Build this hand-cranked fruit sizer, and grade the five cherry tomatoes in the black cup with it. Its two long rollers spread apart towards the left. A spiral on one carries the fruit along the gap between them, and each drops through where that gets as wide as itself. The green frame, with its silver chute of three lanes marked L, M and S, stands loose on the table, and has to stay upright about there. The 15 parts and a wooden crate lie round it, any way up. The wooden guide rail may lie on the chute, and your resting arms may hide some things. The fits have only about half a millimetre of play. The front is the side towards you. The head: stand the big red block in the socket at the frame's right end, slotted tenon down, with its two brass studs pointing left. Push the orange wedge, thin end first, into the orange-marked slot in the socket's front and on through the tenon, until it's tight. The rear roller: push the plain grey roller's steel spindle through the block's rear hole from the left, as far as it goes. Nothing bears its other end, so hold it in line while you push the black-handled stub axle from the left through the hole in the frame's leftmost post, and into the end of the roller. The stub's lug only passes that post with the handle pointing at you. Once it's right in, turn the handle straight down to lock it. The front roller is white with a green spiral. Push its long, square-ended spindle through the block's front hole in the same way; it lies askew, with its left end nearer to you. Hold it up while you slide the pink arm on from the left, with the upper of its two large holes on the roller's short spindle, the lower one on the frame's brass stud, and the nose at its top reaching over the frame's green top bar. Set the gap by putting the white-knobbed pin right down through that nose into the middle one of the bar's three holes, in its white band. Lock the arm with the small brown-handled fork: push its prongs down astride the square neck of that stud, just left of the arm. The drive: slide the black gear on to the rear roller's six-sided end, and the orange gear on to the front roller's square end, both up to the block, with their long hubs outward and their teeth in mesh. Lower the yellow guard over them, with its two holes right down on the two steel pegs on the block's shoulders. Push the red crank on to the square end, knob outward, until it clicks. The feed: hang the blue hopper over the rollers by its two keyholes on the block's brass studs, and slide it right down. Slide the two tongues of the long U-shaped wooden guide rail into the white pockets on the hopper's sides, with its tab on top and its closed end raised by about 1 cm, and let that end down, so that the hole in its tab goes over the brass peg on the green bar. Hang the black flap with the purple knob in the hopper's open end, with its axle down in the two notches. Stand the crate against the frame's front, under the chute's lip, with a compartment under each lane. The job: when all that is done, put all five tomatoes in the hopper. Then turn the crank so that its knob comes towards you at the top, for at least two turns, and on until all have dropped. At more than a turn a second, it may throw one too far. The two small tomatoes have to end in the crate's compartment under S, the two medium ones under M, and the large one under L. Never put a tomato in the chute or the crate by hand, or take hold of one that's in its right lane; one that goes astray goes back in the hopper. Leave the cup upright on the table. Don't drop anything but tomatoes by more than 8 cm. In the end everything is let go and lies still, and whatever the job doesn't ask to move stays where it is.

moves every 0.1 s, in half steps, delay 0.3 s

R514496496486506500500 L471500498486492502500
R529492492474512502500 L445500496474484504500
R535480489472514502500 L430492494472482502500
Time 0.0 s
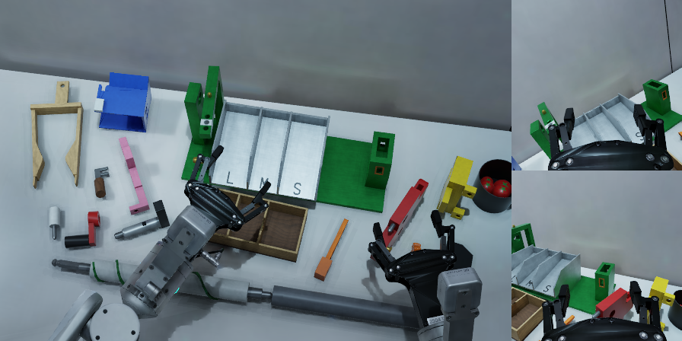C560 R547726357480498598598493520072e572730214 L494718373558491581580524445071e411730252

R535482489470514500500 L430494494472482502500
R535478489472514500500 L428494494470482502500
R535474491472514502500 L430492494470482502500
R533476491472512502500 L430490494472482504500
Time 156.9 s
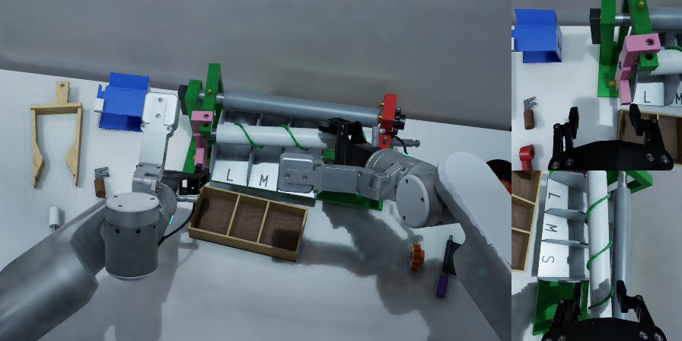C560 R522727387460565564501430571041e585685274 L468737384509568573600497491069e399699287

L464500554507498503500
L462500556507498505500
L468500557507498505500
L471502565507498505500
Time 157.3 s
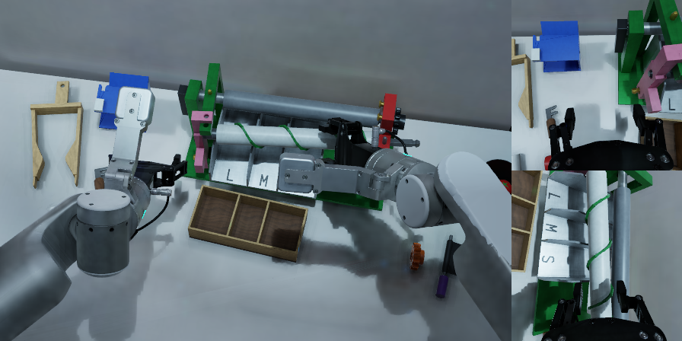C560 R522727387460565564501430571041e585685274 L459737389507565576600500491070e396697285

L472500567507498505500
L472502567507498505500
L475504562507498503500
L479504552
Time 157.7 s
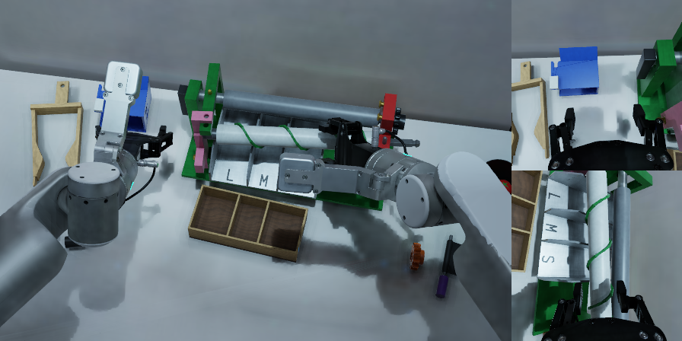C560 R522727387460565564501430571041e585685274 L453737401504561579600504492070e399695289

L482502539503498504500
L487504532
L492510527
L493510523
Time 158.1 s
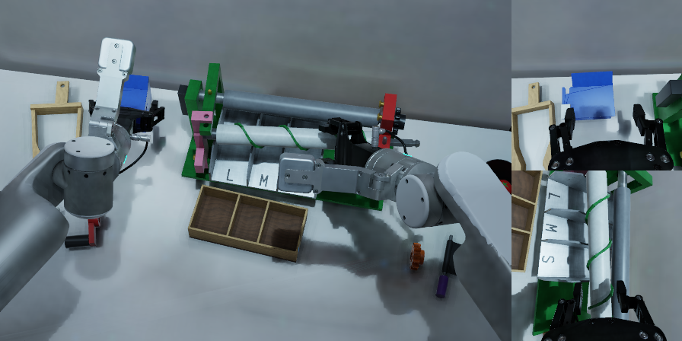C560 R522727387460565564501430571041e585685274 L449737413503558581600506492070e403693292

L493508519
L492506515502500502500e512506502
L492506515e512506502
L494510513
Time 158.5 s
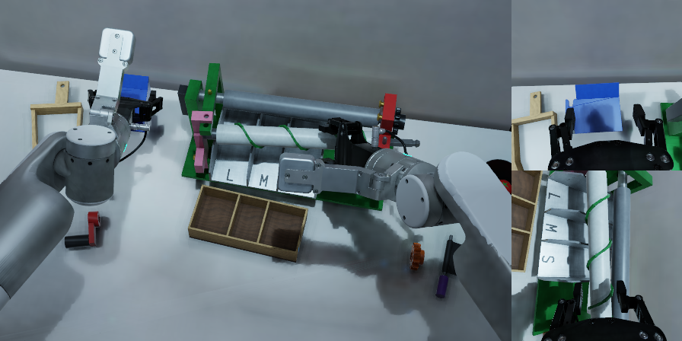C560 R522727387460565564501430571041e585685274 L449739418502558581599507493070e407692295

L492508513
L494502511
L495502505
L496500503
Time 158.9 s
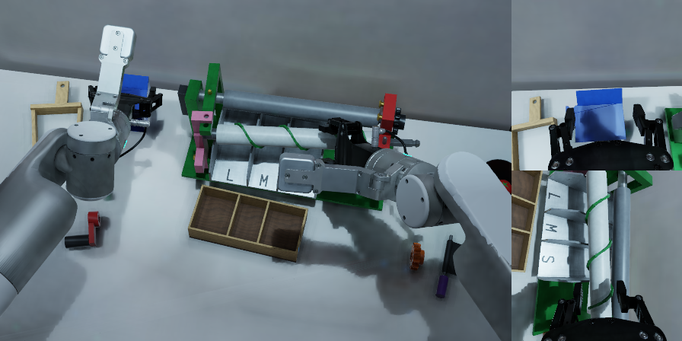C560 R522727387460565564501430571041e585685274 L448740420502557582599508492070e410693296

L496500503
L496500503
L496500501
hold
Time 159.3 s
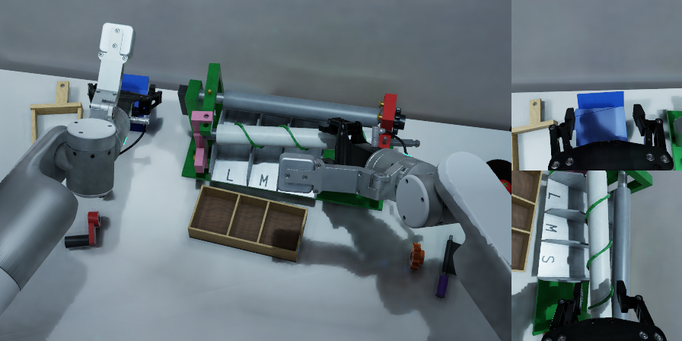C560 R522727387460565564501430571041e585685274 L448740421502557582599508493070e411693296

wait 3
L498508510
L499514520
L499514520
L500510516
L500508512
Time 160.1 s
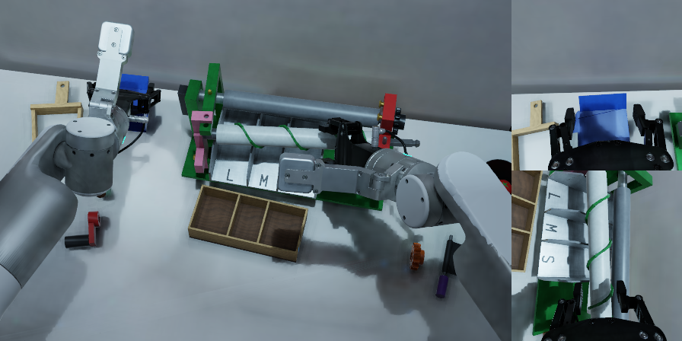C560 R522727387459565564501430571041e585685274 L447741423502557582599508493070e412692297

L500510512
L500510512
L500510512
L501508510
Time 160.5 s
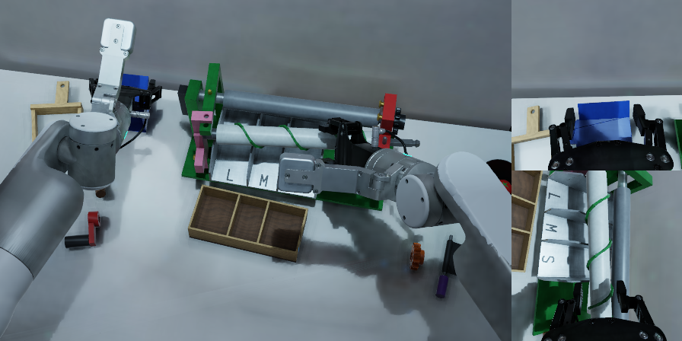C560 R522727387459565564501430571041e585685274 L447743426502557582599508493070e417692299

L501504506500500500460
L500500502500500500460
L500500500500500500460
L500500500500500500460
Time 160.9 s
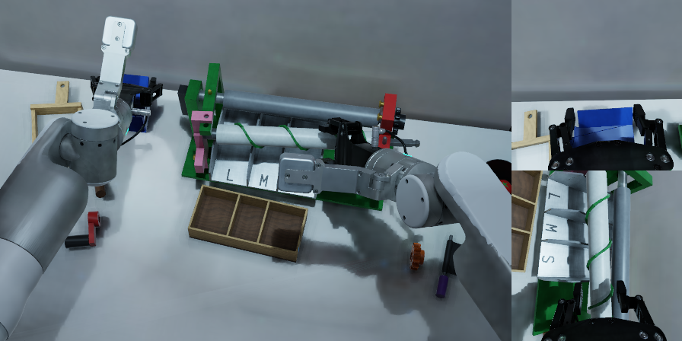C560 R522727387459565564501430571041e585685274 L447745428502557582599508493061e420691300

L500500500500500500460
hold
R501492480488504512473 L503476491502502500490
R502484461477506522473 L506454485502502502490
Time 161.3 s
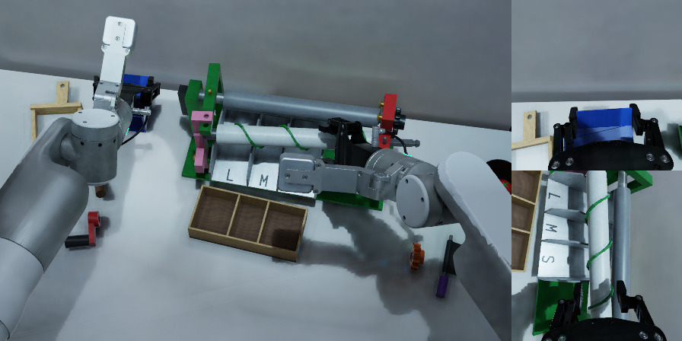C560 R522727387459565564501430571041e586685274 L447745428502557582599508493061e419691300

R508478460477506522482 L515454463507506503490
R507480463479504521500 L526464446511510504490
R504486471484504516500 L523482448509510505490
R506488475486504514500 L523486448511510504490
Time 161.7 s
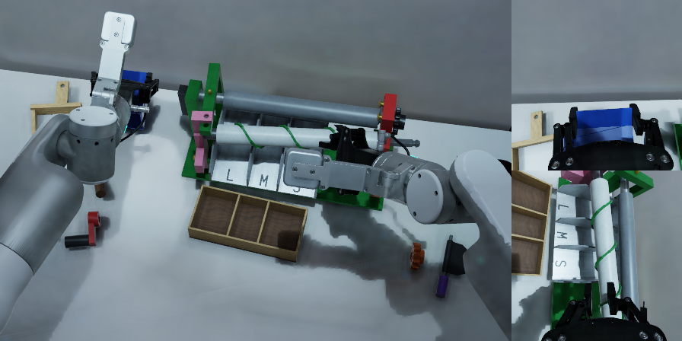C560 R522725382454567558509438578016e587685272 L448739426502555583599509492061e415691298

R504488471482504515500 L525484440513510506490
R506486471482504517500 L528488429511510508490
R504490483489502510500 L520496455507508505490
R506492483489502510500 L520496457507508505490
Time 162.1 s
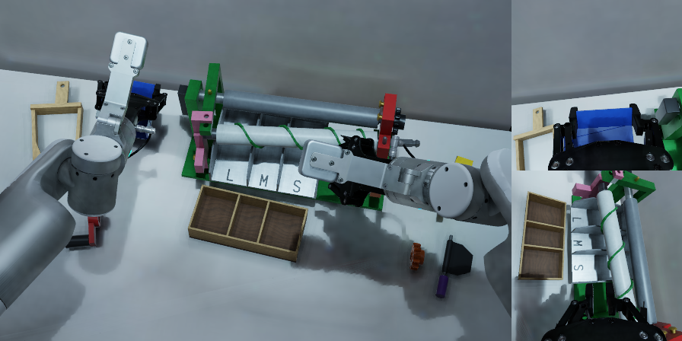C560 R522722375446568549519453586015e590686270 L453733414505547588598515486061e403694292

R504488475486504514500 L522488444511508506490
R508486471482504515500 L530488431513512506490
R505494481489502510500 L518496455507508505490
R504492483489504510500 L518496455507508505490e482512476
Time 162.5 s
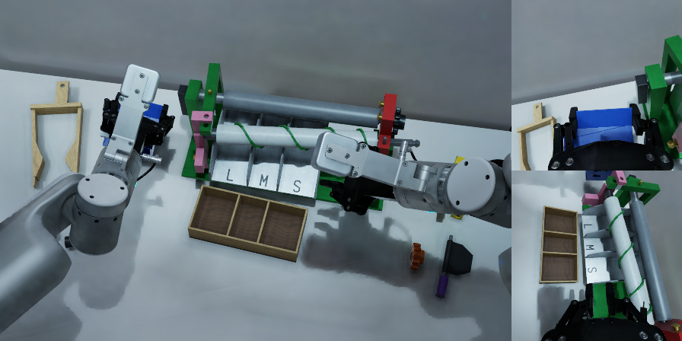C560 R522720371441568544523462589015e591686269 L457730405508542590596520482061e397695288

R502490475486504514500 L524488442511510506490e478514473
R504486471484504516500 L528492429511510506490
R505492481489504510500 L516494455507506505490
R505492481489502510500 L520496455507508505490
